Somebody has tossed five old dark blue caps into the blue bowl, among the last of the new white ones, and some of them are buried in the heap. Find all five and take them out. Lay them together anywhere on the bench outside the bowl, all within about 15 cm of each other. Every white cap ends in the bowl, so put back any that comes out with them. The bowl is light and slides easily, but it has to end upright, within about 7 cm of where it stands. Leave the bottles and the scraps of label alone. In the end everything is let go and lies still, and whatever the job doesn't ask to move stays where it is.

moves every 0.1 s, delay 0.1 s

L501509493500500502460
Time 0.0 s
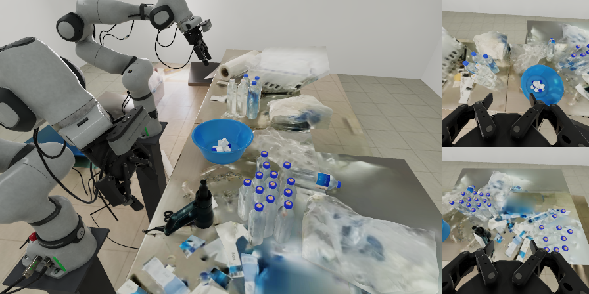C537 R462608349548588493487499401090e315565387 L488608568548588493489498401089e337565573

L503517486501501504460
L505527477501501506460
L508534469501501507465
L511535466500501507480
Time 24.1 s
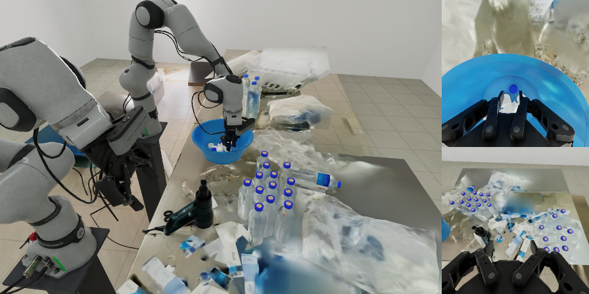C537 R462608349548588493487499401090e315565387 L513691505499600501434500424041e437548552

L499509501
L500509500
L500510500
L501512499
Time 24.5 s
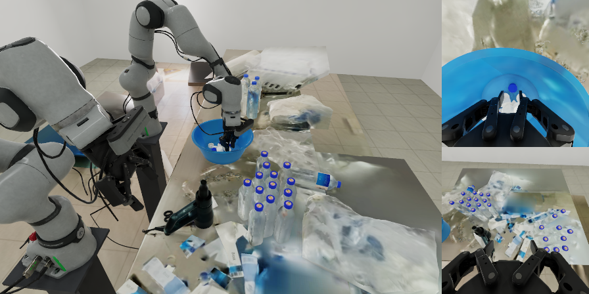C537 R462608349548588493487499401090e315565387 L511693506499600501435500424041e437548552

L502512498
L503513498
L504515497
L505515496
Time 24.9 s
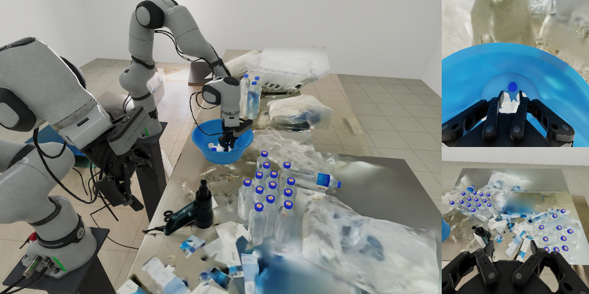C537 R462608349548588493487499401090e315565387 L510694506499600501434500425041e437548552

L505517495
L505519495
L505519495
L505519495
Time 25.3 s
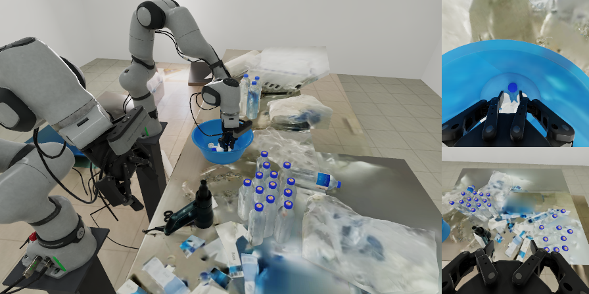C537 R462608349548588493487499401090e315565387 L510696507499600501434500425041e438549552

L505519494
L505518494
L505519494
L506519494
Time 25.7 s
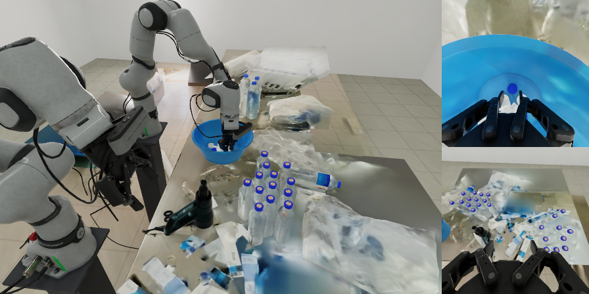C537 R462608349548588493487499401090e315565387 L510698507499600501433500425041e440550551

L506518494
L506515494
L507513494
L507511494
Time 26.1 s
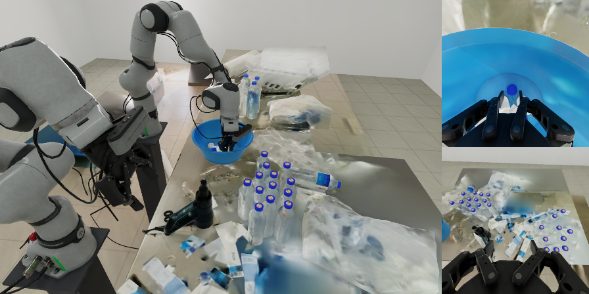C537 R462608349548588493487499401090e315565387 L510701507499600501433500425041e441551551

L507510494
L507510494
L506509495
L506507495
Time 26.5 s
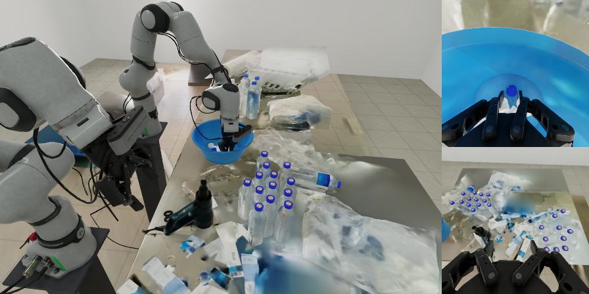C537 R462608349548588493487499401090e315565387 L510702506500600500434500425041e442552550

L504505497
L503502499
L502499499
L501497500
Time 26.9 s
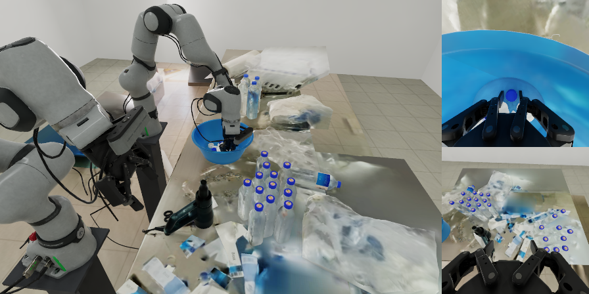C537 R462608349548588493487499401090e315565387 L512704505499600500434499425041e444553550

L499497501
L498497501
L498497501
L498497501
L498497501
L498497501
L498497501
L498497501
L498498502
L498498502
L498498502
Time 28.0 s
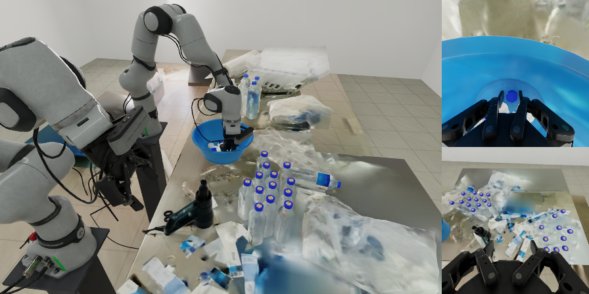C537 R462608349548588493487499401090e315565387 L512703505500600499434499425041e444553550

L497499502
L497499502
L497500502
L498500501
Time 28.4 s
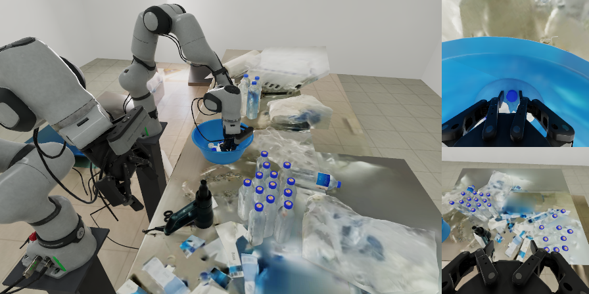C537 R462608349548588493487499401090e315565387 L512703505500600499434499425041e444553550

hold
hold
hold
hold
L500500500500500500460
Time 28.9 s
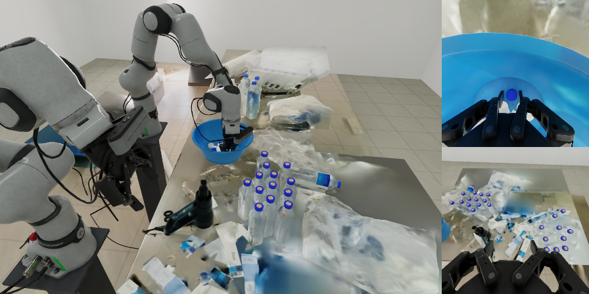C537 R462608349548588493487499401090e315565387 L511703505499600500434499425041e444553550

L500500500500500500460
L500500500500500500460
L500500500500500500472
L500500500500500500472
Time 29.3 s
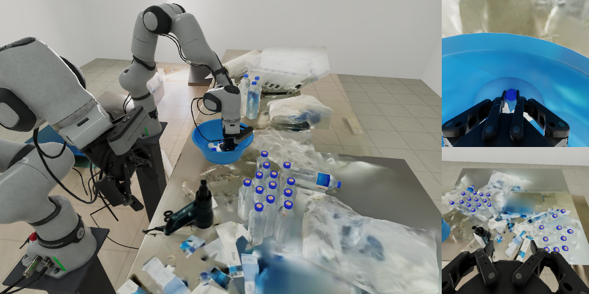C537 R462608349548588493487499401090e315565387 L511703505499600500434499425028e443553550

L500500500500500500472
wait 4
L500492500
L500483500
L500467500
L500454499
L494443506
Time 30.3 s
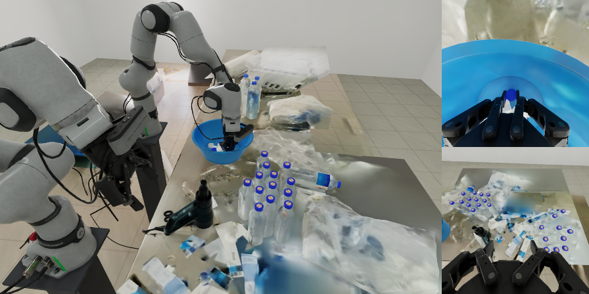C537 R462608349548588493487499401090e315565387 L512699506500600501434501425028e440551551

L488438513
L481449524
L476462533497501501490
L474475535497501501490
